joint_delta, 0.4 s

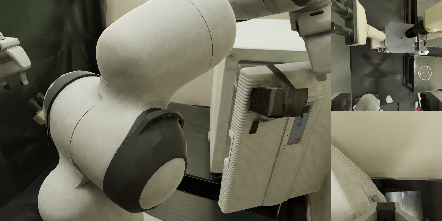R joints -8 -26 -21 -102 -26 88 105, 312 -598 633, 0 -34 -94, -100 2 0, 0. L joints -2 -46 13 -137 -11 90 52, 302 301 482, 0 -35 -94, 0 -94 35, 78. Camera -312 -458 847, 82 29 -49, 33 -94 0

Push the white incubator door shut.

R518521537513527472569500 L500500500500500500500501
